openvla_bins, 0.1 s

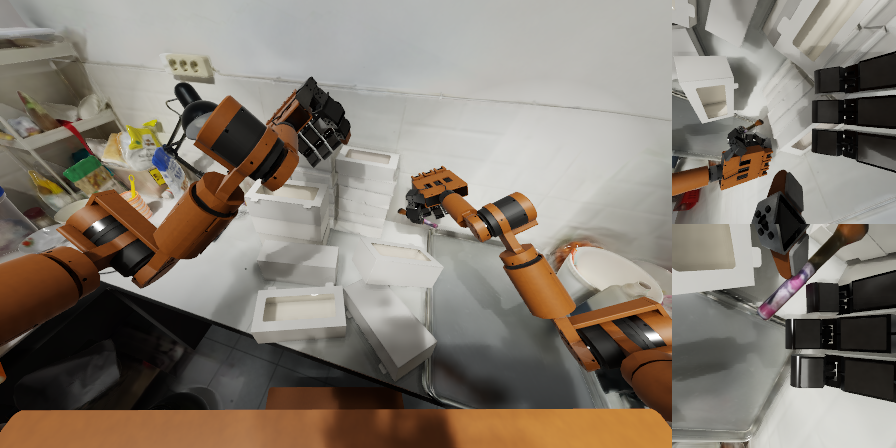R 302 -17 791, 17 88 44, -78 39 -49, 12, tips -134 -59 125, -125 -84 110, -87 -99 113, -68 -126 102. L 7 -204 572, 77 50 40, -50 7 86, 46, tips -133 60 128, -139 112 128, -116 140 126, -90 162 115. Base. Head 0 45. Camera 708, 0 -72 -70

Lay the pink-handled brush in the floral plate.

126 127 125 129 127 129 25 128 128 128 128 128 128 128 128 128 128 128 128 128 128 129 128 128 128 94 128 128 128 128 128 128 128 128 128 128 128 128 128 128 128 128 128
